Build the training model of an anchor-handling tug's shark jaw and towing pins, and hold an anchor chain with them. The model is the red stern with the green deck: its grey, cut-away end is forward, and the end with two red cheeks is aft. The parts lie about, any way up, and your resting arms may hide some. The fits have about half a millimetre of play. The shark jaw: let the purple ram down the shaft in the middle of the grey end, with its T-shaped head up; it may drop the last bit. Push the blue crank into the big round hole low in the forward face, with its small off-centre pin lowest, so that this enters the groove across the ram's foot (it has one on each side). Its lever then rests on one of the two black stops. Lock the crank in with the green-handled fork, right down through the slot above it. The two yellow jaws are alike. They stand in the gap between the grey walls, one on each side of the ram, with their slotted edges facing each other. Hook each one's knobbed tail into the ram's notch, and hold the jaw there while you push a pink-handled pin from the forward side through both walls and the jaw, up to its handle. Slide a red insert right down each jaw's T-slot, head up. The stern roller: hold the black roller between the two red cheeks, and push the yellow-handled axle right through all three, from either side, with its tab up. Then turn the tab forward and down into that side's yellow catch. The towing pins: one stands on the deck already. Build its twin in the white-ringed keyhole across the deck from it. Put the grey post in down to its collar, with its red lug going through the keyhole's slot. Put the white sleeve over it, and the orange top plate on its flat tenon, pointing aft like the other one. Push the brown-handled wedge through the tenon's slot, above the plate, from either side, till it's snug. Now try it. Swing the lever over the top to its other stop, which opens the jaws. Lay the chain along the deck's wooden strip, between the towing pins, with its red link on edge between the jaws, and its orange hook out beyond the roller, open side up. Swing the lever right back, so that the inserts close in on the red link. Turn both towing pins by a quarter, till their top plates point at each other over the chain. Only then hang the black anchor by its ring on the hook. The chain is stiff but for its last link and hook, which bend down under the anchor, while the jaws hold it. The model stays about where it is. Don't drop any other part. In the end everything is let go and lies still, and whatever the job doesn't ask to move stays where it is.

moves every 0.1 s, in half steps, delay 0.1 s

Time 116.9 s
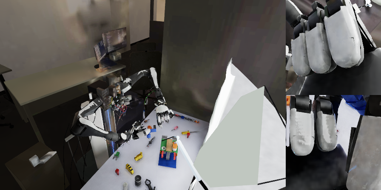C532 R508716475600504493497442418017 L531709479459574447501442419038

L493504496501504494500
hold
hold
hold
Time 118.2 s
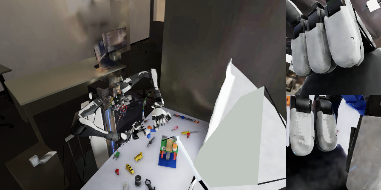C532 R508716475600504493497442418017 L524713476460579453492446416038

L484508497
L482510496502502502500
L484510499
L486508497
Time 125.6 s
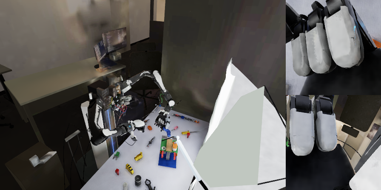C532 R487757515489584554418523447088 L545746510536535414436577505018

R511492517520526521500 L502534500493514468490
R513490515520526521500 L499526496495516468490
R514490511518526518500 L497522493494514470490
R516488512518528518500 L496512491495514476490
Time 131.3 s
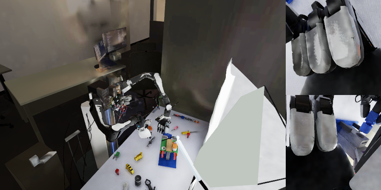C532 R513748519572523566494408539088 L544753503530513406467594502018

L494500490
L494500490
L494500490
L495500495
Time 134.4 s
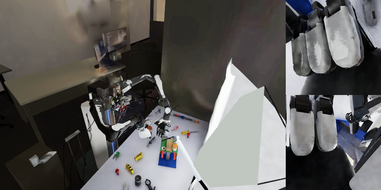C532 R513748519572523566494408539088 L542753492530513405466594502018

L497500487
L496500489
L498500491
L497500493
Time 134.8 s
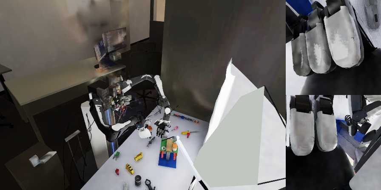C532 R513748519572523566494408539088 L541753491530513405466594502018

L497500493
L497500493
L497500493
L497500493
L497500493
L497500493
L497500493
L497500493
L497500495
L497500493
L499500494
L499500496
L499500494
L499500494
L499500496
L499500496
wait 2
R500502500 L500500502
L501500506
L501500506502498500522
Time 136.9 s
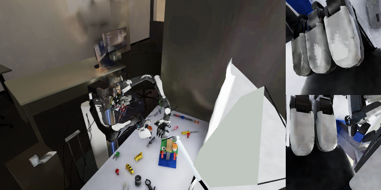C532 R513748519572523566494408539088 L541753490529512405467594502018

L503500505502498500522
L503500507502500500515
L505498507500500500510
L506498510500498500507
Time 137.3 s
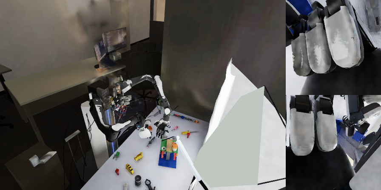C532 R513748519572523566494408539088 L541753489530512405467594502028

L506500511502500500506
L506500511502500498505
L504500509502500500505
L501500513
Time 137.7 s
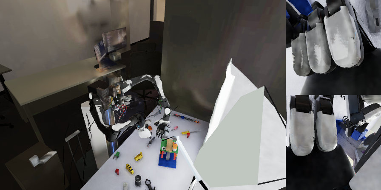C532 R513748519572523566494408539088 L541753489530512405466594502030

L500500518
R494496482492498498500 L500498529
R487492466486494497500 L499494534
R479488444480490498500 L500494539
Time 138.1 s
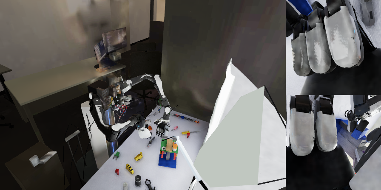C532 R512748517571524566493409541088 L541753493529512405466594502031

R478484432476488497500 L499494541
R486488444482492498500 L500496529
R484488443482494498500 L500496518505498505500
R479486436478490497500 L495494511507498508500
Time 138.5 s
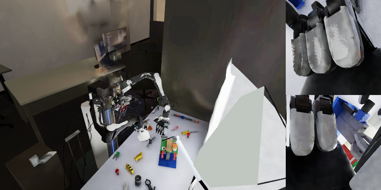C532 R509747507566532568488415551088 L541752499529513405466594502031

R480484440480490496500 L492494510507500508500
R482484433480492496500 L480494508510500512500
R477484429476488497500 L468496507514500519500
R481486436480492498500 L464494504511502517500
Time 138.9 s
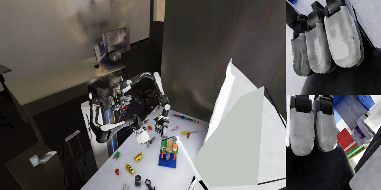C532 R504744496559541569481424562088 L539752502531522408458590508031

R481486436480494496500 L450494495512502519500
R476484433477490495500 L435496490516500522500
R478486440480490498500 L433494487512504519500
R480486442482492498500 L430496485511504517500
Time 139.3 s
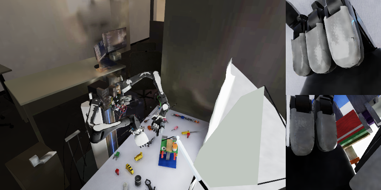C532 R500742484555550567474435571089 L530751501529536411446583516031

R482486443482492496500 L427500480511502517500
R480484442480490496500 L415498475510504519500
R486488460486494497500 L436498482505506513500
R487488458487494495500 L439498480505506513500
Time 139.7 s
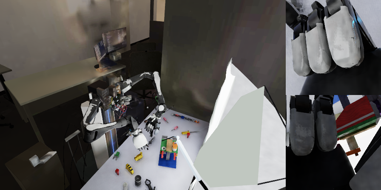C532 R497740473551558564467445577089 L518751498525546415437575522031

R481488449482490496500 L433502477511502517500
R478486440480490496500 L424498473511502517500
R475488435480492498500 L412498471510504519500
R475488437480492498500 L412498471509504516500
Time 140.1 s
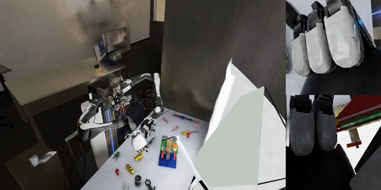C532 R493738464547565560460455580089 L507752494522555419430566526031

R475488437480492498500 L416498471509504516500
R475488437478490497500 L416498471509504516500
R475486437479490495500 L417500469509504516500
R473488439480490498500 L417500469509504516500
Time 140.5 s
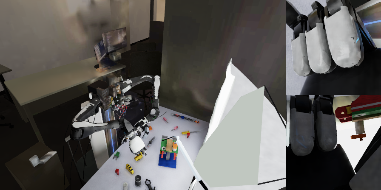C532 R490735452543572554452468582089 L493753489516563424423556530031

R473488437480490498500 L417500467510504519500
R473488435478490497500 L415500467510502519500
R473488439478490497500 L419502468508502518500
R473488439480490498500 L419504468510502519500
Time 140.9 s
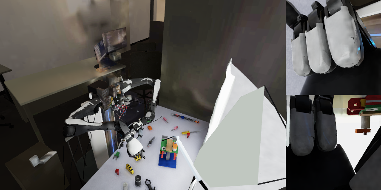C532 R486733440541579546444481581089 L479753484509570430417544533031

R473488437480490498500 L419504468512500519500
R472488432478492497500 L419504466510502519500
R470488430476490499500 L419508468513502523500
R467488425476490499500 L419514470517502524500
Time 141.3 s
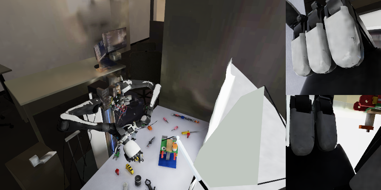C532 R482731429539584538437494577089 L465755478501577436412530536031

R469490434478490499500 L428516474516500522500
R466490429475490501500 L437516478514502521500
R468488430475488501500 L447520482516500522500
R469492436477490503500 L461520483512500519500
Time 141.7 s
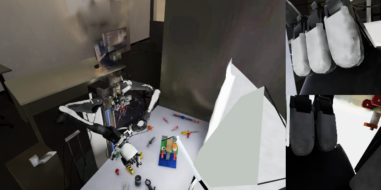C532 R478728418539587529431507572089 L454758473490583444408513537031

R471492445479492504500 L474516490509500514500
R475494454483492504500 L485512495508500510500
R478494458485494503500 L491510496507502508500
R483494464485496501500 L495508497505502507500
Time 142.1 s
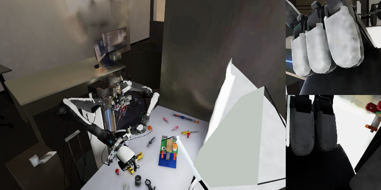C532 R474727409538590522426515566089 L450760471483585450407503537031

R488496473487496501500 L494506499
R490496479491498502500 L496504501
R492496482493498503500 L496502501
R494496482494496501500
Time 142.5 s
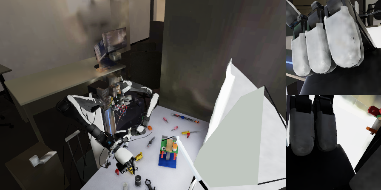C532 R472726404537591517425519563089 L449761471481585451407500537031

R494496482492496498500
R492496482492498500500
R493498486493498503500
R497500493
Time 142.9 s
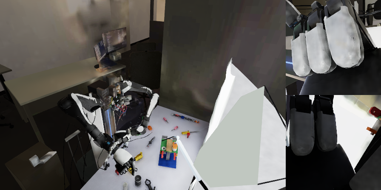C532 R471725401537592514424522561089 L449761471480585451407500538031

hold
hold
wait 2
L499516496
L497528493
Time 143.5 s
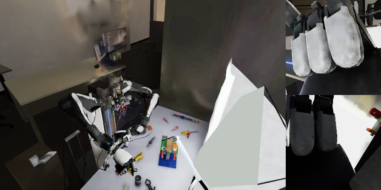C532 R471725400537592513423522561089 L449762471480585451407500538031

L495534493
L495520495
L495516495
L497514495
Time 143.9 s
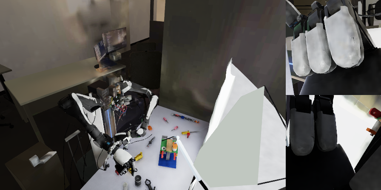C532 R471725400537592513423522560089 L449766470480585451407500537031

L497516495
L497516495
L497510497
L498510498
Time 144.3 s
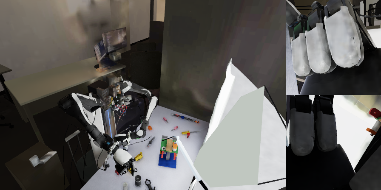C532 R471725400537592513423522560089 L448769469480585451407500538031

L497512497
L499512496
L498510498502498500468
L498510500502498498468
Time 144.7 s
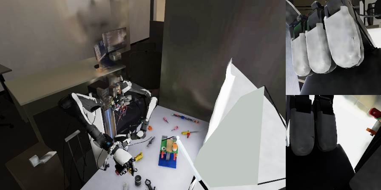C532 R471725400537592513423522560089 L448770469479584451408499538031

L498508502502498498481
L497506503500500498485
L499506504500500498485
L499506504502500498485
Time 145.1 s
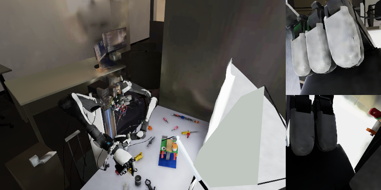C532 R471725400537592513423522560089 L448770468479584451407499537019

L499506504
L499506504
L499506504
L499504504
L499504504
L500504502
L499504504
L499504504
L499504504
L499504504
L500504502
L500504502
L499504504
R509500504498494498500 L499504504
R519500508495490497500 L499504504
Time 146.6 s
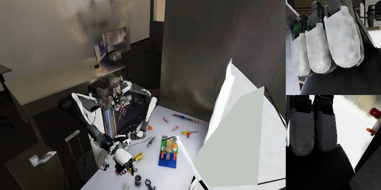C532 R471725401537592513423522560089 L448770468480585451407499537019

R528496510488482497500 L500504502
R540492515487476495500 L499504504
R550486517483470492500 L499504504
R553480518482470490500 L500504502
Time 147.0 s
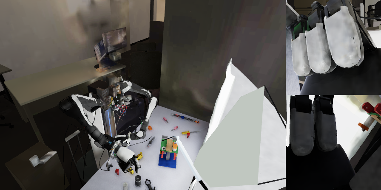C532 R477724403537592511416528547089 L448770468480585451407499537019

R555476520480470487500 L499504504
R555472522480470487500 L500504502
R552468524478470487500 L499504504
R550466523479472485500 L499504504
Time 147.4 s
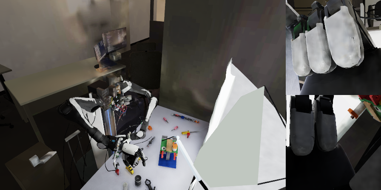C532 R487719407542591506411540523089 L448770468480585451407499537019

R550464525479472483500 L499504504
R549460527477472483500 L500504502
R547458529477472483500 L500504502
R545458530478474481500 L499504504
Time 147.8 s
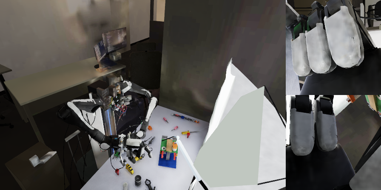C532 R496712412550586501414550497089 L448770468480585451407499537019

R542456532478476481500 L499504504
R542456534478474481500 L499504504
R541456536478474481500 L500504502
R539456535478476481500 L500504502
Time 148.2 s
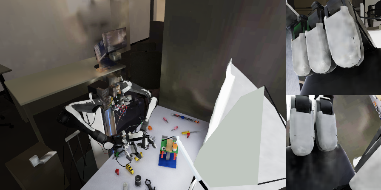C532 R504704418561580497423558473089 L448770468480585451407499537019

R537456539478476479500 L499504504
R534456540476474478500 L499504504
R532458542476476478500 L500504502
R530458541478476479500 L499504504
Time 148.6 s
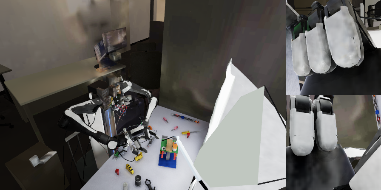C532 R509697424570572496435560453089 L448770468480585451407499537019

R529462545478476481500 L499504504
R527462545476476480500 L500504502
R527466547476476480500 L499504504
R524466548476476478500 L499504504
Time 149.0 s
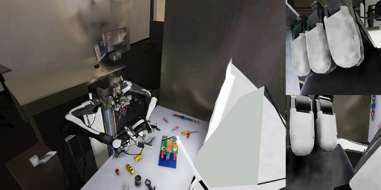C532 R515689433579561497453558433089 L448770468480585451407499537019

R524470550476476480500 L500504502
R521474552476476480500 L500504502
R521476552476478480500 L499504504
R519478553474478480500 L499504504
